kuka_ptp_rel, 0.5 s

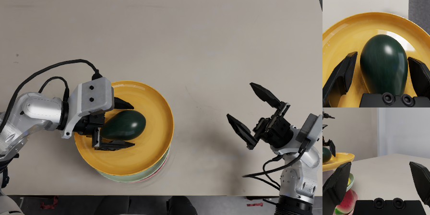R joints -5 -41 -12 9 61 -1 69, 294 -192 218, 54 77 35, 82 -57 -2, 81. L joints -49 59 -13 -30 -58 69 -50, 236 28 206, 9 -82 -57, -99 -12 1, 70. Camera 89 -42 685, 37 2 -93, 6 -100 0

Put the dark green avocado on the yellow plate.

R: GRIP(82.2)
L: PTP_REL {A1 10.25, A2 16.42, A3 16.05, A4 10.91, A5 -1.56, A6 -8.82, A7 -18.12}
L: GRIP(78.6)
